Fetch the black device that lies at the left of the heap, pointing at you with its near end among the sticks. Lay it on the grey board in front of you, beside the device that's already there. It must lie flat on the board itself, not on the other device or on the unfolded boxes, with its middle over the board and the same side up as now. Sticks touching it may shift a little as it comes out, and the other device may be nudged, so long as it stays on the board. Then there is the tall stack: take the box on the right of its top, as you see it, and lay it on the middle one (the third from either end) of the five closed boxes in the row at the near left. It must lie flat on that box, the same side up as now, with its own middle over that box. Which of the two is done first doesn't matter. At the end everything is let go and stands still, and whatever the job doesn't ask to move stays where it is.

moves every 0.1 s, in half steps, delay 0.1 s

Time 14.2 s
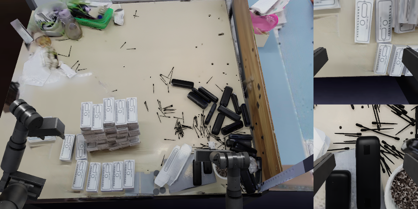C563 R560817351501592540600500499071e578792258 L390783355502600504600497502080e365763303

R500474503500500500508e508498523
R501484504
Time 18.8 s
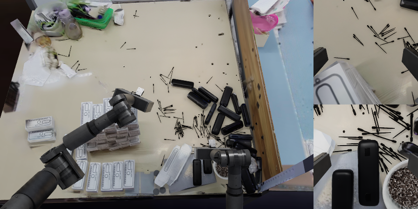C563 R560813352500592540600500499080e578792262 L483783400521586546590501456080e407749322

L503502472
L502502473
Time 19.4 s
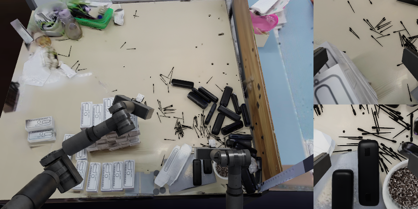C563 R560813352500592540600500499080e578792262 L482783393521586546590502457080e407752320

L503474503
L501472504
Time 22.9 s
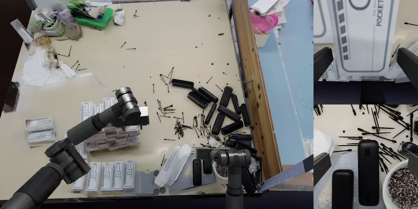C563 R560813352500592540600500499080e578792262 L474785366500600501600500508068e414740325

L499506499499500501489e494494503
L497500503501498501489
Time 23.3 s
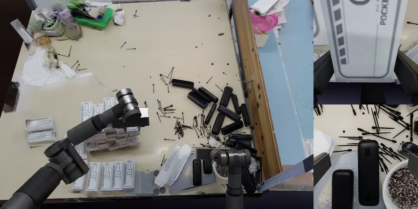C563 R560813352500592540600500499080e578792262 L473787366499600500600501508048e413740325

L500500500500500500489
L499500501500500500489
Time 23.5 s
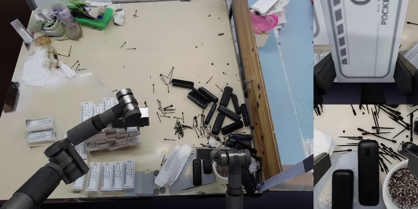C563 R560813352500592540600500499080e578792262 L473787366499600500600501508045e413740325

L499500501500500500495
L500500500500500500495
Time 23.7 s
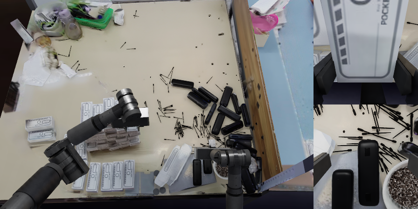C563 R560813352500592540600500499080e578792262 L473787366499600500600501508045e413740325

L501490499500500500495
L501482499500500500505
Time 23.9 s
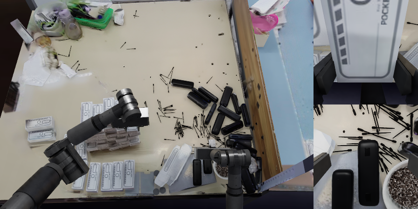C563 R560813352500592540600500499080e578792262 L473786366499600500600501508045e413740325

L503478500
L503476500
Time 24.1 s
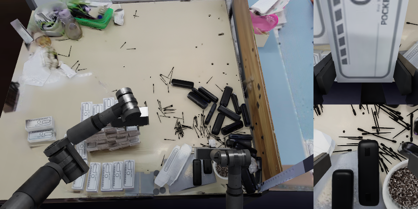C563 R560813352500592540600500499080e578792262 L473784366499600500600501508045e413739326

L501474499
L501474499
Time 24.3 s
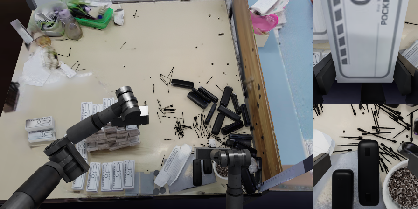C563 R560813352500592540600500499080e578792262 L473782366499600500600501508045e414738326

L503476500
L503476500
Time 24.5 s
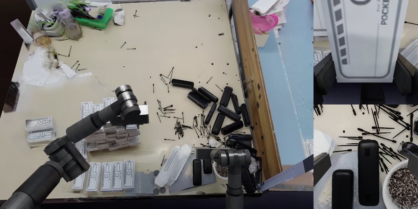C563 R560813352500592540600500499080e578792262 L473780365499600500600501508045e414737327

L503476500e496478510
L504476499e496478510
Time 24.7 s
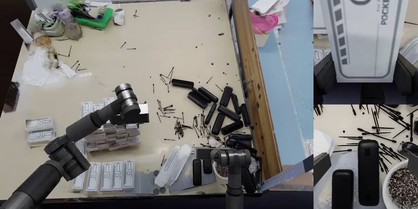C563 R560813352500592540600500499080e578792262 L474777365500600500600500508045e414735328

L499484501
L500494500
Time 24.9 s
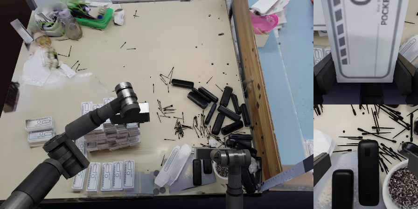C563 R560813352500592540600500499080e578792262 L475775365500600500600500508045e414733328

hold
hold
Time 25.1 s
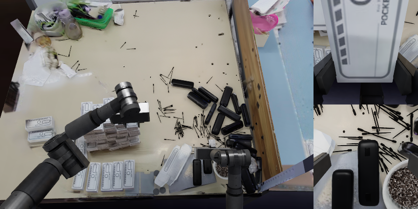C563 R560813352500592540600500499080e578792262 L475775365500600500600500508045e414733328

hold
L500500492e499506499
L503500463e499518493
L504500429499502501500e500534486
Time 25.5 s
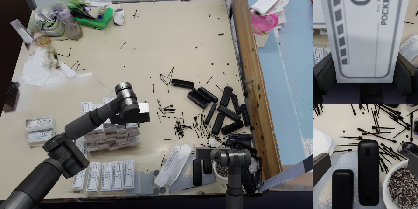C563 R560813352500592540600500499080e578792262 L475774363500600501600500508045e414734328

L500500405e500546480
L496500392e499554476
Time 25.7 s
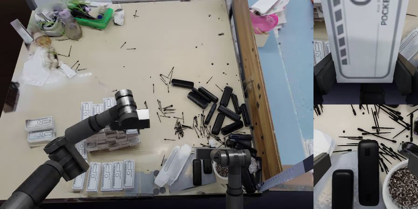C563 R560813352500592540600500499080e578792262 L475773352499600500600501508045e414739326

L489498394499504499500e499556473
L483498405500506497500e499550473
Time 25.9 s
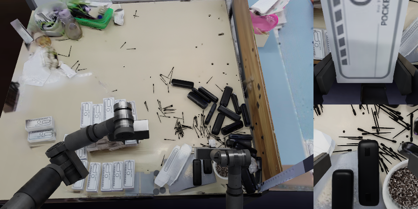C563 R560813352500592540600500499080e578792262 L473773341499600500600501508045e414744323

L483498425e500542477
L488500453e500526486
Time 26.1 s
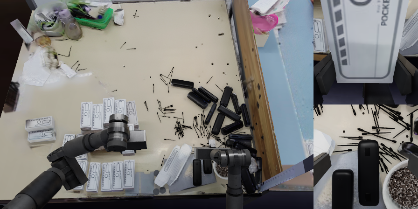C563 R560813352500592540600500499080e578792262 L472773335499600501600500506045e414747322

L496502482e500510494
L499502496
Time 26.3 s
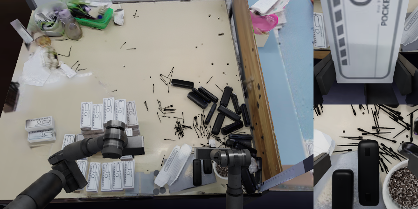C563 R560813352500592540600500499080e578792262 L471773331500600500600500506045e414749320

hold
hold
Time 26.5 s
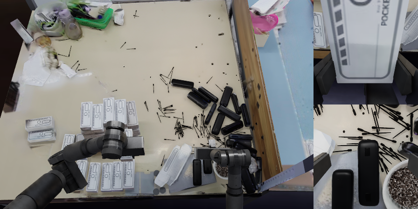C563 R560813352500592540600500499080e578792262 L471773331500600500600500506045e414750320

hold
L497512500e494512494
L484546498500498497500e478546474
L465590492499498493500e458586446
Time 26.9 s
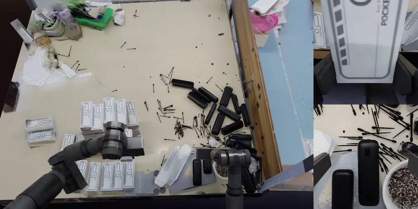C563 R560813352500592540600500499080e578792262 L469776331500600501600499506045e412754317

L447626479497498494500e441614413
L429648461e433624387
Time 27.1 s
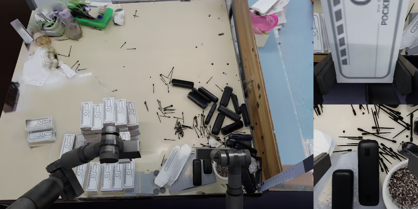C563 R560813352500592540600500499080e578792262 L465788330503600502600497506045e407764310

L416652442e426620366
L409642429496502504500e427604356
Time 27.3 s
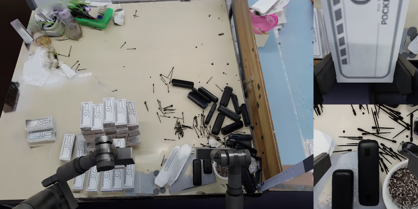C563 R560813352500592540600500499080e578792262 L456803326503600502600497506045e400776297

L414620425497504506500e436580362
L429590430497502506500e448554386
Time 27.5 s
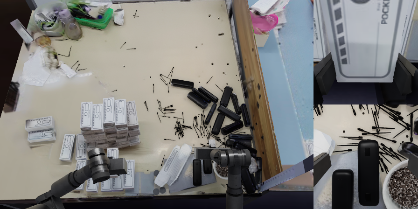C563 R560813352500592540600500499080e578792262 L448815319501600502600498504045e393785284

L454556450497502506500e467530426
L481524477e488512470
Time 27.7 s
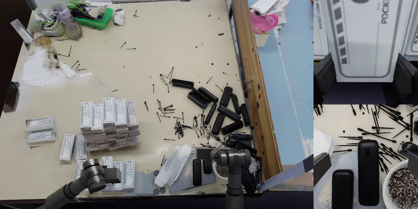C563 R560813352500592540600500499080e578792262 L442822314499600501600501504045e390788276

L496506493
hold
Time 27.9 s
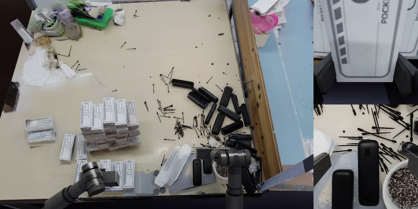C563 R560813352500592540600500499080e578792262 L442823313499600500600501504045e389789274

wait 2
L500504500
L499508501
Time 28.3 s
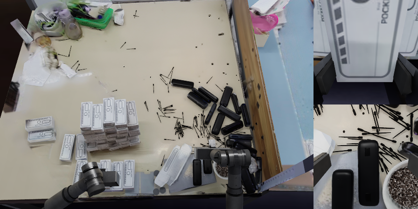C563 R560813352500592540600500499080e578792262 L442823313499600501600501504045e389789274

L499508501
L500508500e517510478
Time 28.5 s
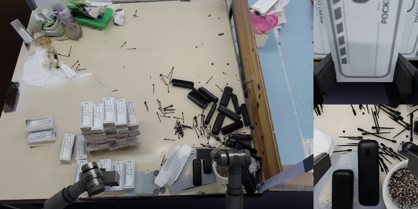C563 R560813352500592540600500499080e578792262 L442823313500600501600500503045e389789273

L499506499e522512473
L506506494
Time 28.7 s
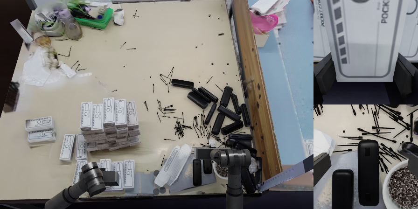C563 R560813352500592540600500499080e578792262 L442824314499600501600501503045e390790272

L501506499
L500506500
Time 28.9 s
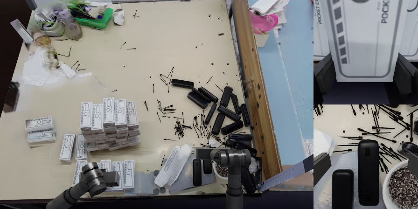C563 R560813352500592540600500499080e578792262 L442824313499600501600501503045e391790271

L500504500e516506482
L500504500e520508478
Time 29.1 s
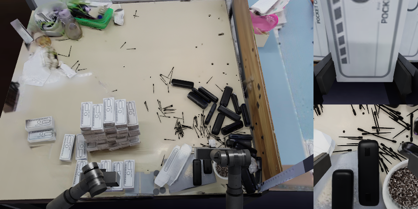C563 R560813352500592540600500499080e578792262 L442825314499600501600501503045e391791270

L504506496
L501506499
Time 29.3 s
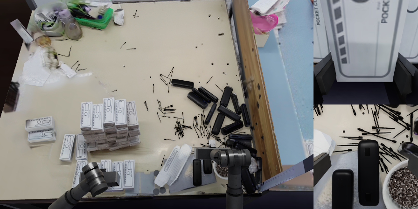C563 R560813352500592540600500499080e578792262 L442826313499600501600501503045e393791268

L500506500
L500506500e513504485
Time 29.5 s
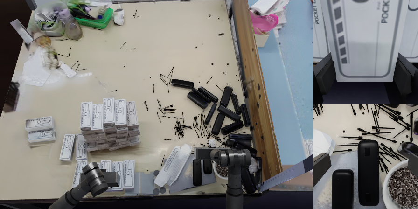C563 R560813352500592540600500499080e578792262 L442826313499600501600501503045e394792267

L499504499e516506482
L503504497
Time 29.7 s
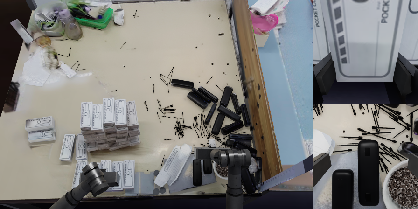C563 R560813352500592540600500499080e578792262 L442827314499600501600501503045e395792266

L501506499
hold
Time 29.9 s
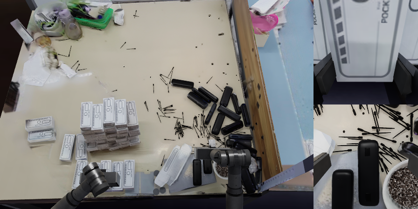C563 R560813352500592540600500499080e578792262 L442827313499600501600501503045e395792265

hold
hold
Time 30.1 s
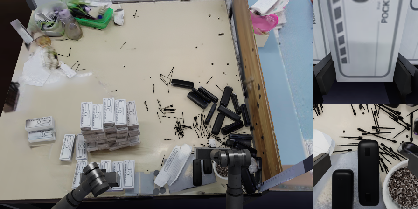C563 R560813352500592540600500499080e578792262 L442827313499600501600501503045e395792265

hold
L500500500500500500516
L500500500500498500516
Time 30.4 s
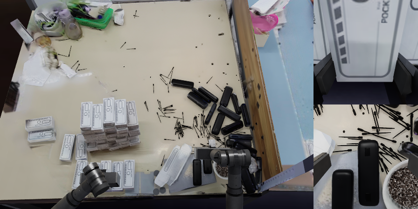C563 R560813352500592540600500499080e578792262 L442827313499600501600501503054e395792265

L500500500500498500506
hold
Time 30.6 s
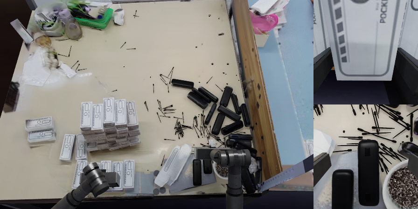C563 R560813352500592540600500499080e578792262 L442827313499600501600501504061e395792265

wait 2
L500490500500500500506
L500480500500500500506
